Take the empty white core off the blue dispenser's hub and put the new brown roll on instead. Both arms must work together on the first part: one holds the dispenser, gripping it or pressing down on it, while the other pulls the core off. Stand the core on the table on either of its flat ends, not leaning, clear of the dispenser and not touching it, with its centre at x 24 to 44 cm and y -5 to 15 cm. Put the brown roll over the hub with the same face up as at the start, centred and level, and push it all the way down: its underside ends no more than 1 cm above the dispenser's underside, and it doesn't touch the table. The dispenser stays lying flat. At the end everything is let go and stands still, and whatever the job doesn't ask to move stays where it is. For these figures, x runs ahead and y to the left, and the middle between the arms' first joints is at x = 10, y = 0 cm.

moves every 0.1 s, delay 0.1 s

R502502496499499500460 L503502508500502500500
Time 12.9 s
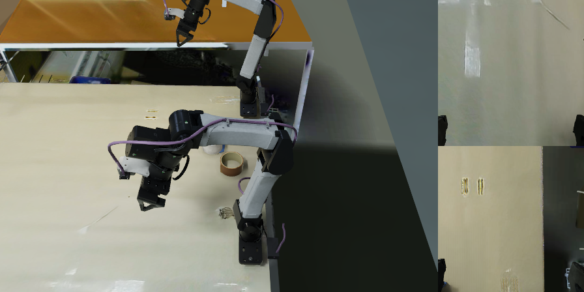C546 R460698588455589503508501600090 L451698398456590500503501600090

R504504493498497499460 L506504515500505500500
R508510484496493499460 L514510536501511501500
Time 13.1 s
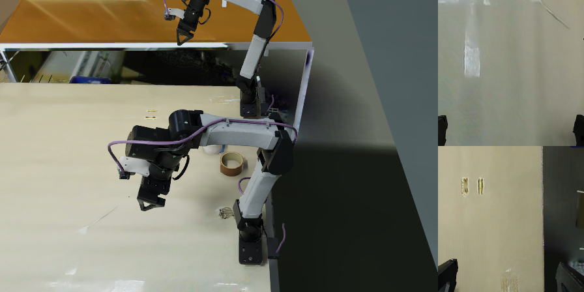C546 R460699587456590502508502600051 L452699400458591501506501600090

R512512475494490499460 L520511551502515503500
R517516463491485500460 L527513567502520505500
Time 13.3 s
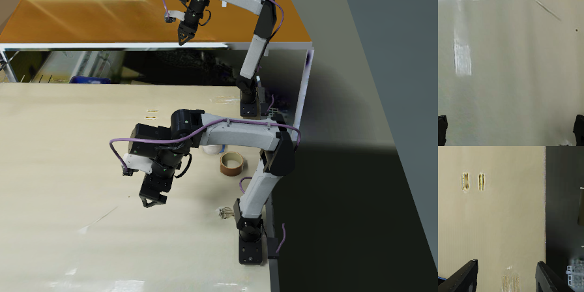C546 R462701586458591500507503600032 L454702405459591504513501599090

R518517455489482501477 L528513574503521505500
R519521451488480501500 L527516577503521505500
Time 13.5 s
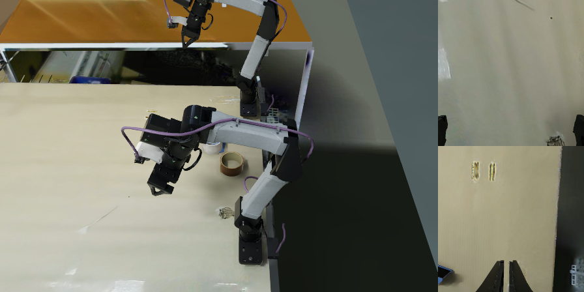C546 R466706580461592492498508600000 L461705421459590513531501595090

R518522449487478501500 L524517576504519505500
R517524449486478501500 L523519575504518505500
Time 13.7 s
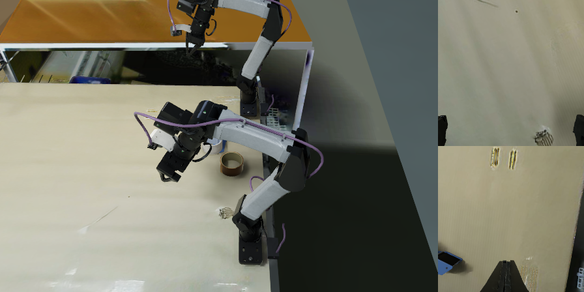C546 R470711572464592483488514598000 L467709435462590520547500588090

R516525450485478501500 L521518575505517506500
R516527451485478501500 L520519577506517506500
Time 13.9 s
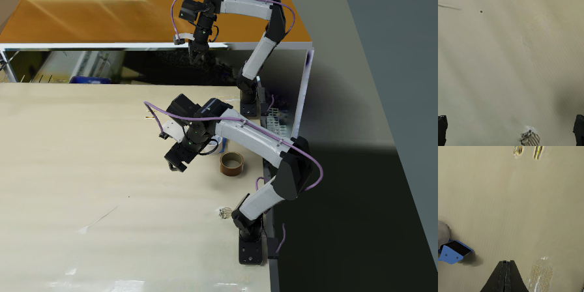C546 R474716565469591474479520596000 L473713448465590526559500581090

R516528451484478502500 L519522578506517505500
R515529452484478502500 L517527579506518505500
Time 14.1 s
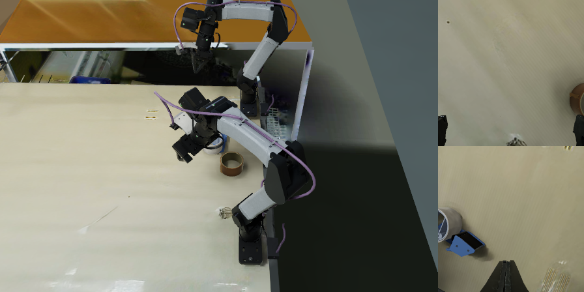C546 R478722558474590465470527591000 L478718460468589531569500572090

R514529454484479502500 L518530580507519505500
R511527457484480503500 L518532581508520505500
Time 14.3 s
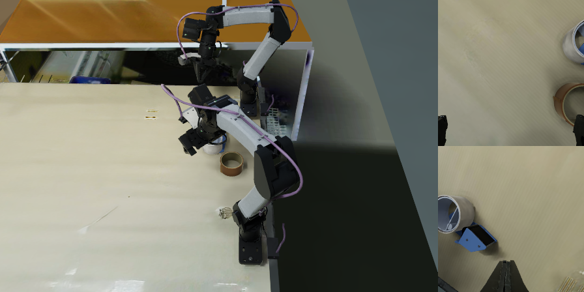C546 R481729552481588457461533586000 L483724472472589535578500563090

R509526460484481503500 L519533582509522505500
R506522465485483504500 L517533578509522505500
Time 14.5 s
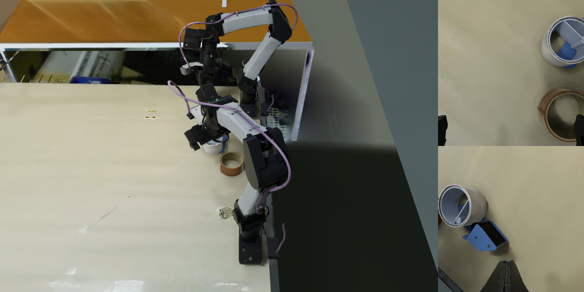C546 R484733548485587452456538582000 L486730481475589537583500556090

R504519469486484504500 L517532574510522505500
R502515474488487504500 L515526563509520504500
